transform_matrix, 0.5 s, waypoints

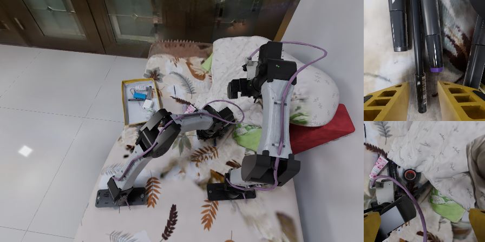R 283 -275 317, 48 0 -88, -1 -100 0, 94. L 275 -151 21, 30 2 -95, 8 -100 0, 30. Camera -179 -8 868, 54 -3 -84, -5 -100 0
right matrix: 0.880 -0.011 0.476 0.283 -0.010 -1.000 -0.005 -0.275 0.476 0.000 -0.880 0.317; gripper: 0.094
left matrix: 0.951 0.076 0.298 0.275 0.072 -0.997 0.025 -0.151 0.299 -0.002 -0.954 0.021; gripper: 0.030

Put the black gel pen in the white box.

right matrix: 0.880 -0.011 0.475 0.283 -0.010 -1.000 -0.005 -0.275 0.475 0.000 -0.880 0.317
left matrix: 0.952 0.073 0.296 0.272 0.068 -0.997 0.028 -0.148 0.297 -0.007 -0.955 0.013; gripper: 0.029
